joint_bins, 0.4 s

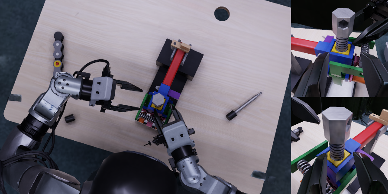R joints -32 -49 64 -38 40 11 -34, 234 6 229, 73 62 -28, 65 -76 3, 31. L joints -15 49 -5 -12 -33 9 -66, 235 74 244, 17 -95 -25, -99 -17 -3, 37. Camera 112 11 1082, 16 5 -99, 32 -95 0

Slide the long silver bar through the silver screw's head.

138 98 109 122 156 114 124 97 128 128 128 128 128 128 127 120
